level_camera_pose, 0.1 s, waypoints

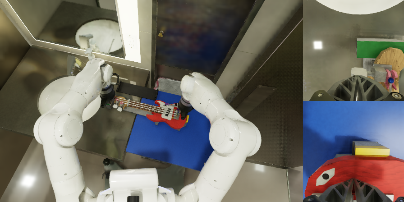R 191 981 419, 0 100 0, -24 0 -97, 0. L -212 973 474, -1 100 0, 24 0 97, 0. Camera 1083, 1 90 44, 100 -1 0
R548745355500600500476500403000 L447743369499600500524500597000

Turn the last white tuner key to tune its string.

R548746354500600501475501403001 L445743369499600500524500597000
